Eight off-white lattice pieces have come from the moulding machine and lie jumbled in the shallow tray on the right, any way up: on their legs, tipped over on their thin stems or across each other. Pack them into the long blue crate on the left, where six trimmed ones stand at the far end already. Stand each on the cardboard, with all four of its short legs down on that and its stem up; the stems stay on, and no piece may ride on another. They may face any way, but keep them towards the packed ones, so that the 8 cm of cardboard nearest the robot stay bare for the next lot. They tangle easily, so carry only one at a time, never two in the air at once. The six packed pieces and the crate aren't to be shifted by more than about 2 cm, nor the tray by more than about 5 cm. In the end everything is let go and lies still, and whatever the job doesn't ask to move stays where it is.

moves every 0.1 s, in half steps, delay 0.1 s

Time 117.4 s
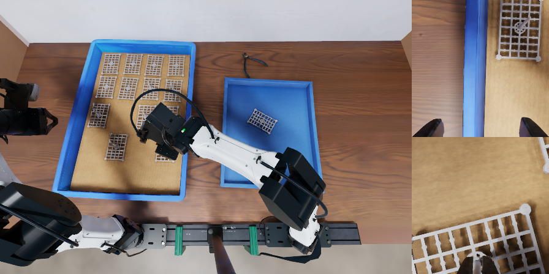C571 R461676307454588515533501595003 L385644314502590543600499498043

hold
R499500498500502500523
R499500498500502500523
R499500498500500500516
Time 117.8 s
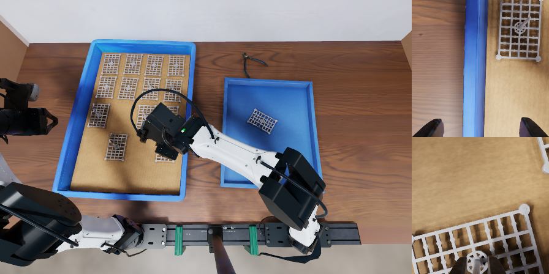C571 R461676307454588516534501594024 L385644314502590543600499498043

hold
hold
hold
R501492497500500500519
R501484497500500500519
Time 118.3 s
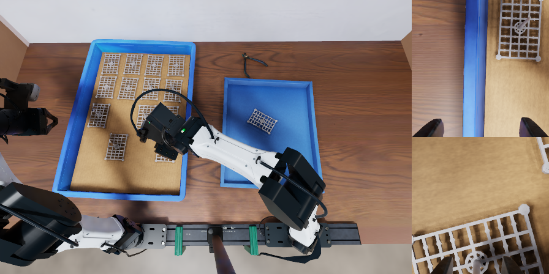C571 R461676307454588516534501594035 L385644314502590543600499498043

R503460498500500500509
R506436498
R498394504505500504500
R492358510509500511500
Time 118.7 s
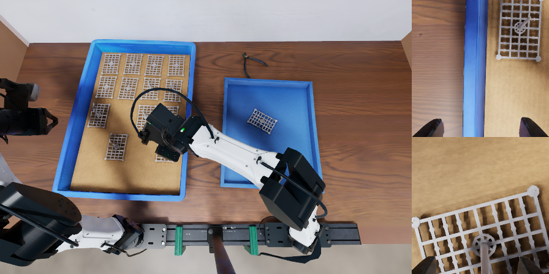C571 R464675305460591512534503594043 L385644314502590543600499498043

R505346518511498514500
R523346521512496519500
R560378531513494520500
R594410544511492521500
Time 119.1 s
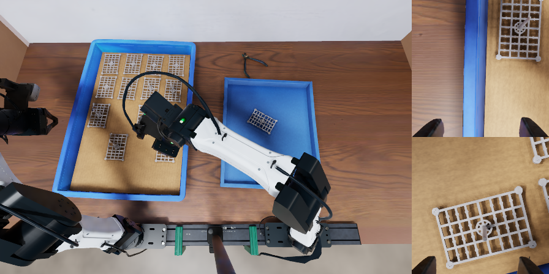C571 R466660306457590513533502594043 L385644314502590543600499498043

R632454547509488518500
R643488542506484517500
R646504536506478517500
R642504533507476519500
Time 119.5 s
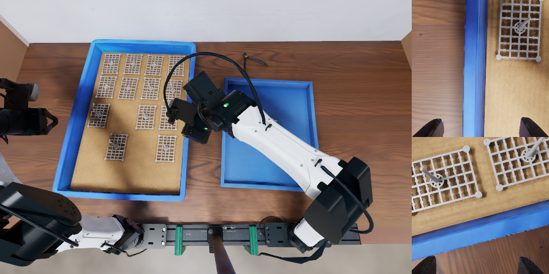C571 R490660315453587514533503594043 L385644314502590543600499498043

R638498531509474522500
R635496530512472523500
R632496530515470524500
R631496528515470524500
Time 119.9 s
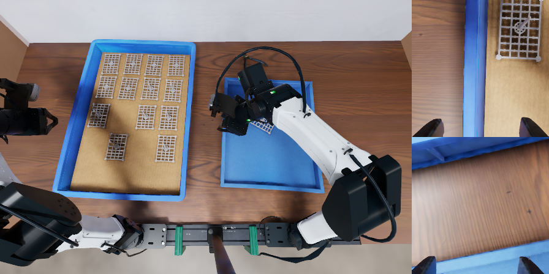C571 R515665323446583511528505596043 L385644314502590543600499498043

R631502528514470522500
R631514531512470523500
R631516542517470523500
R631504554524472523500
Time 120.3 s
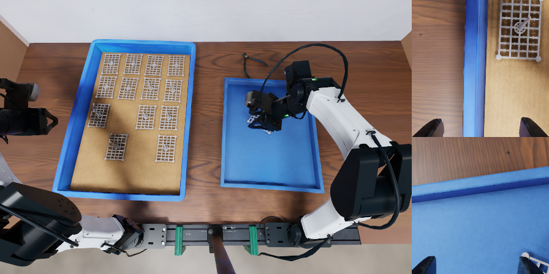C571 R539671326439579504520510597043 L385644314502590543600499498043

R619500557528474522500
R610504554527474521500
R570510543525478517500
R541514538525484513500
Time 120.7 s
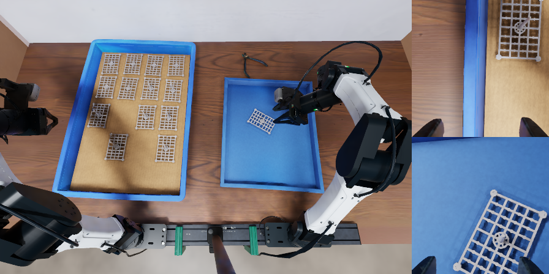C571 R558676333433574502511508599043 L385644314502590543600499498043

R508506523520490509500
R493496519515494509500
R494488516511498507500
R496488509507500507500
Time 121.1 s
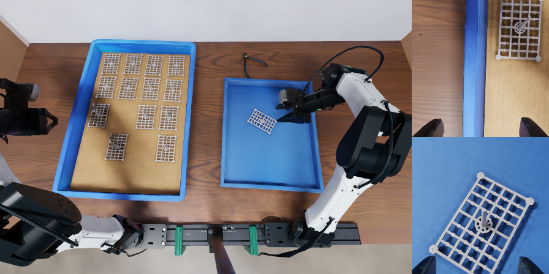C571 R559679335432573502507503600043 L385644314502590543600499498043

R497488507505500508500
R497488507505500508500
R497488507504500507500
R497490507504500507500
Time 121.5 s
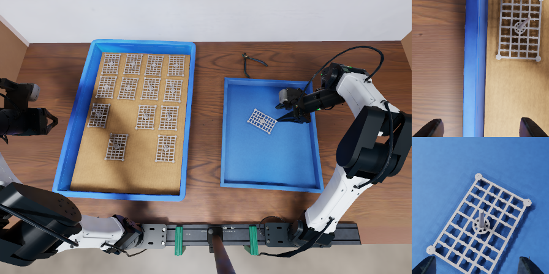C571 R558678335431572503506502600043 L385644314502590543600499498043

R499490506503500505500
R499492506
R502494506
R502494506
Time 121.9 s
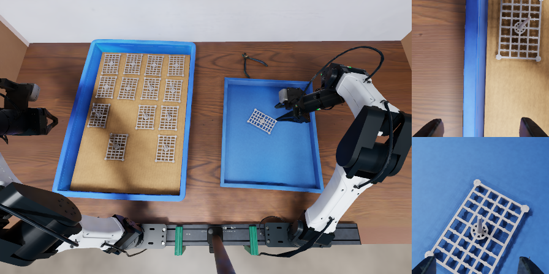C571 R558678336429571504506501600043 L385644314502590543600499498043

R502496503
hold
hold
hold
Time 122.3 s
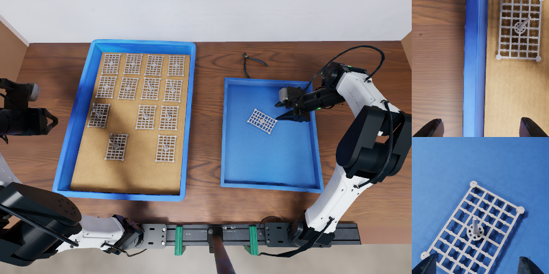C571 R558677336429571504506500600043 L385644314502590543600499498043

R480514484496496500500
R460530471489494502500
R453540471489494502500
R448544474491496501500
R455540486493500500500
R462538489493504500500
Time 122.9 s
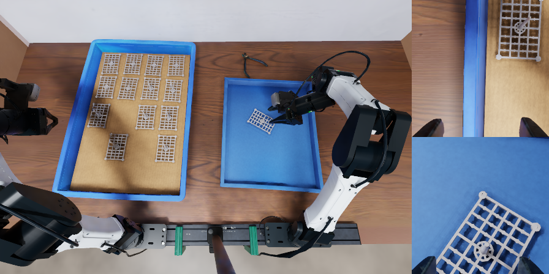C571 R552682335429571501502500600043 L385644314502590543600499498043

R473530496496506500500
R482524497494508502500
R489516498494508502500
R491514496494506502500
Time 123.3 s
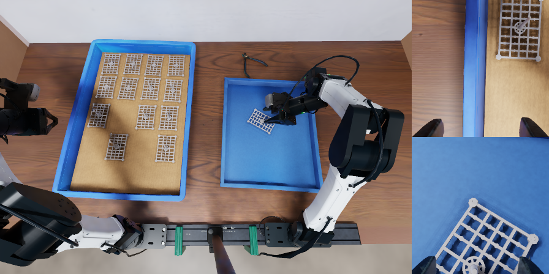C571 R549685337430571505504497600043 L385644314502590543600499498043

R489514490494504502500
R490514488493502500500
R489514483491502501500
R489514483491500501500
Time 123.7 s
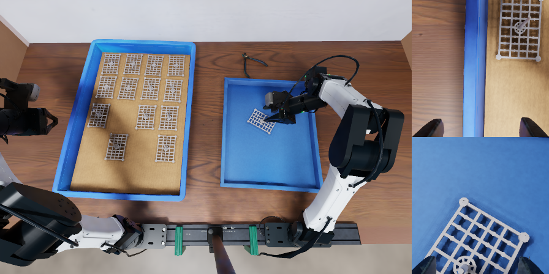C571 R549685338430571506506497600043 L385644314502590543600499498043

R489514483491500501500
R490514485493500500500
R490512485494500502460
R496508490496500500460
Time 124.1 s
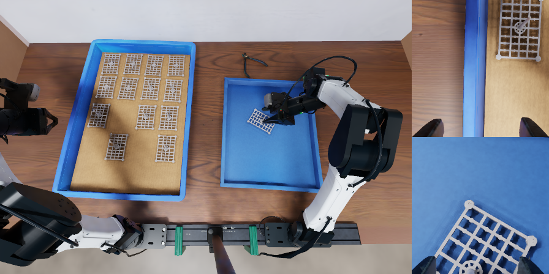C571 R548687337430571505506499600032 L385644314502590543600499498043

R501504497498500501480
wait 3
R500496500
R500490500
R501472502
R501454502
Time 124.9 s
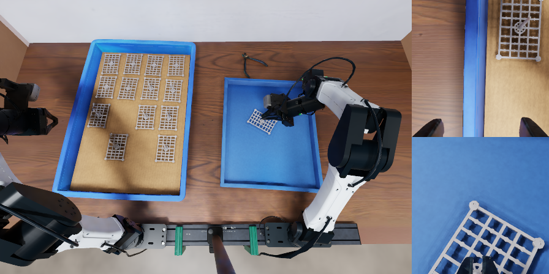C571 R548687335429570503506502600003 L385644314502590543600499498043

R503422508
R505394518511500498497
R504374526517500497497
R504362526521500496497
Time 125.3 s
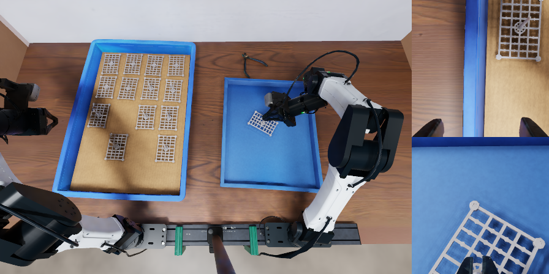C571 R548679333428570498506509599003 L385644314502590543600499498043

R505378523521500496497
R505400518519500497497
R504432514517500497497
R503448512515500498497
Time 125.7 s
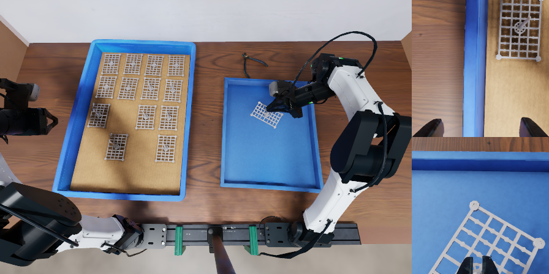C571 R548669335429570500506506600003 L385644314502590543600499498043

R504452510514500496497
R502452511515500498497
R502454511515500498497
R502454511515500498497
R503460508512500497497
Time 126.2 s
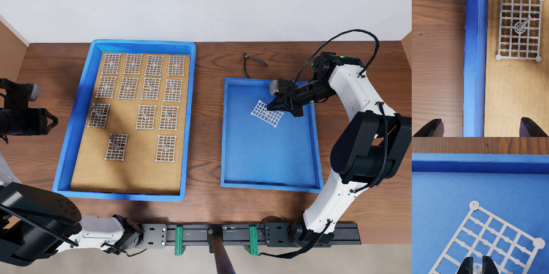C571 R548666336429570502506503600003 L385644314502590543600499498043

R503474505508500497497
R501492502
hold
R502504499
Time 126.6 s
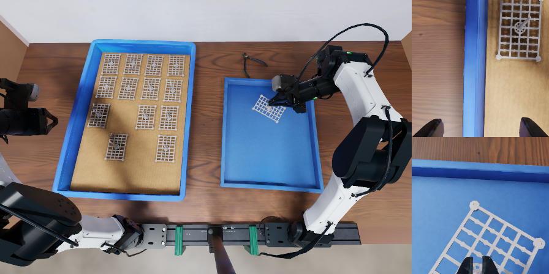C571 R548662337429571505506499600003 L385644314502590543600499498043

R502504499
R502504499
R500504500
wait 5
R483502496498504501497
R470500493498508501497
R429496478498520501497
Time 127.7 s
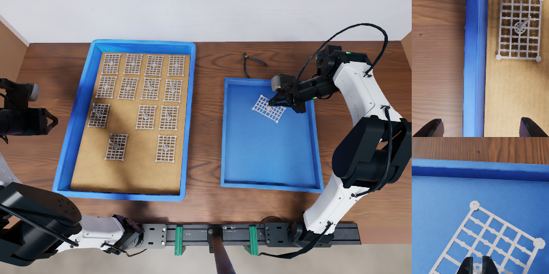C571 R547663337430571506507499600003 L385644314502590543600499498043

R399488464497530502497
R371480449488540503497
R361484446480550506497
R361496446474558504497
